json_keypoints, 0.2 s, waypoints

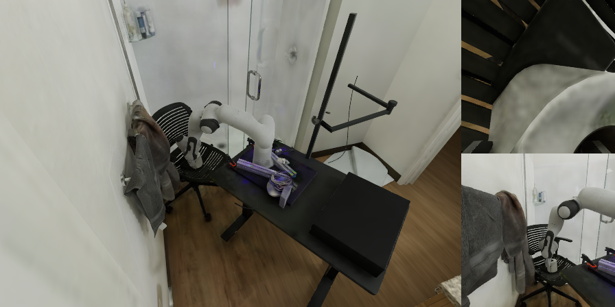R 374 -443 -140, -31 -13 -94, -19 -96 19, 50. Camera 559 937 1148, -26 -70 -67, -94 35 0
{"arm": {"points": [410.9, -427.5, -27.0, 380.0, -409.1, -146.7, 367.1, -476.6, -133.3]}}

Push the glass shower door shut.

{"arm": {"points": [410.9, -427.6, -23.7, 380.0, -409.3, -143.4, 367.1, -476.5, -130.0]}}
